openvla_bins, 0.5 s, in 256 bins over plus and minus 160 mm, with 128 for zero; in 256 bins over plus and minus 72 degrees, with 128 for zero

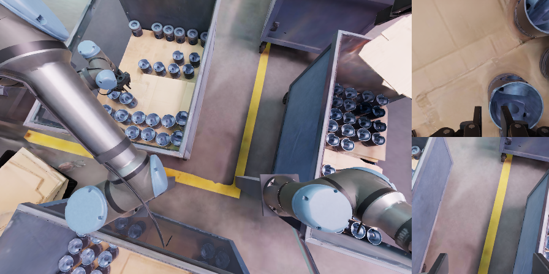R 369 -222 275, -1 -26 97, 100 2 2, 87. L -488 -300 898, 0 22 97, -59 78 -18, 23. Camera 961, 0 -22 -97

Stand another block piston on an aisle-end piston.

128 128 128 128 128 128 255 123 128 140 128 128 130 68
